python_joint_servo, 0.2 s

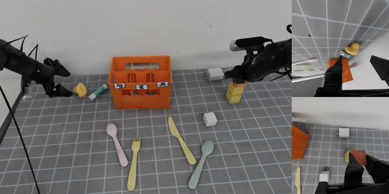R joints 6 113 -79 -5 26 5, 500 -253 100, 54 4 -84, 9 -100 1, 28. L joints 15 138 -113 -37 66 -76, 528 318 72, 31 -50 -81, 94 28 19, 78. Camera 11 31 568, 67 3 -74, -1 -100 -4
right.servo_j([0.110, 1.973, -1.379, -0.092, 0.447, 0.095])
right.gripper.move(0.028)
left.servo_j([0.261, 2.404, -1.978, -0.645, 1.144, -1.328])
left.gripper.move(0.078)

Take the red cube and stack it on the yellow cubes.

right.servo_j([0.111, 1.986, -1.369, -0.096, 0.424, 0.113])
right.gripper.move(0.022)
left.gripper.move(0.079)
